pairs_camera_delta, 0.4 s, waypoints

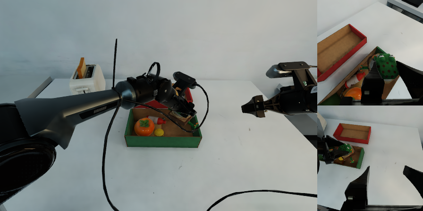R 301 3 396, -14 14 98, 98 -10 16, 89. L 97 8 512, 47 25 85, 68 50 -53, 52. Camera 512, 2 -73 -68

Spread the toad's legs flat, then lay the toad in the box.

R: position x=+1 y=+5 z=+3 rotation rx=-0.9 ry=+0.4 rz=-0.2 grip=-1 | L: position x=+0 y=+7 z=+6 rotation rx=-0.1 ry=-0.3 rz=+1.3 grip=-40
